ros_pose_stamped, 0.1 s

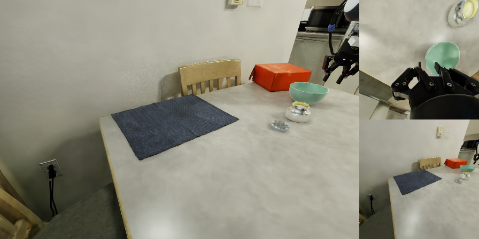R 591 -307 115, 10 10 -99, 70 70 14, 48. Camera 259 627 360, 76 -40 -51, -48 -88 -1
pose: {position: {x: 0.5910, y: -0.3067, z: 0.1149}, orientation: {x: 0.384, y: 0.921, z: 0.066, w: 0.025}}
gripper: {position: 0.0479}

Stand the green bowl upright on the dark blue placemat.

pose: {position: {x: 0.5960, y: -0.3020, z: 0.0754}, orientation: {x: 0.383, y: 0.921, z: 0.068, w: 0.028}}
gripper: {position: 0.0478}
